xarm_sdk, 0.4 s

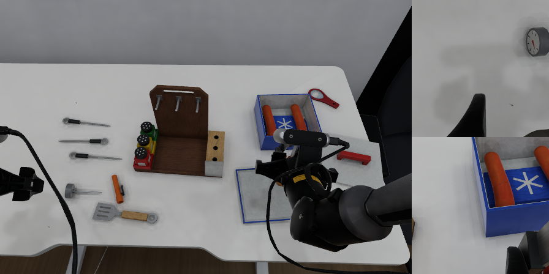R 304 -172 139, 83 -5 -56, -9 -100 -3, 35. L 216 347 158, 34 -1 -94, -1 -100 1, 80. Camera 9 -10 634, 56 1 -83, 2 -100 0
right.set_servo_cartesian([304.1, -172.1, 138.6, -176.5, -56.0, -8.0])
right.set_gripper_position(295)
left.set_servo_cartesian([215.6, 347.4, 158.4, 179.6, -20.2, -0.7])
left.set_gripper_position(678)

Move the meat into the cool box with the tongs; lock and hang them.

right.set_servo_cartesian([409.2, -203.2, 161.0, -175.9, -55.9, -1.3])
right.set_gripper_position(209)
left.set_servo_cartesian([215.7, 347.2, 158.5, 179.6, -20.2, -0.6])
left.set_gripper_position(681)
